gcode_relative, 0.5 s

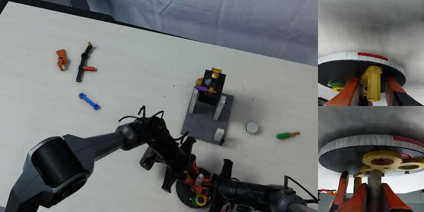R 249 -97 41, 9 77 -63, -99 13 2, 15. L 272 -74 26, -19 -58 -79, 97 -24 -5, 28. Camera 68 -32 895, 41 10 -91, 25 -97 0

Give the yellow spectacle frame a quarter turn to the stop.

T1 G91 G1 X11.9 Y-9.4 Z-7.6 A-3.0 B-1.7 C-2.1 S0.0
T2 G91 G1 X8.6 Y0.7 Z-0.1 A-0.1 B-1.3 C1.6 S29.6
